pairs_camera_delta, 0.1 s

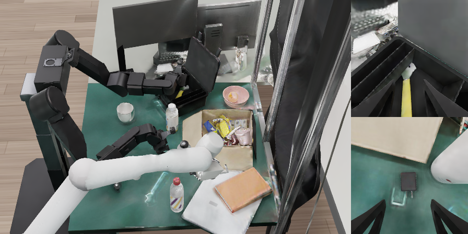R -43 155 2199, 51 49 71, 24 70 -67, 67. L 31 -217 2450, 28 -11 95, 94 25 -24, 42. Camera 1769, 0 -69 -72

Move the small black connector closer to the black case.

R: position x=+2 y=-1 z=+1 rotation rx=-0.2 ry=+0.2 rz=-0.1 grip=+1 | L: position x=-3 y=+4 z=+3 rotation rx=+0.3 ry=-0.3 rz=+0.2 grip=+2
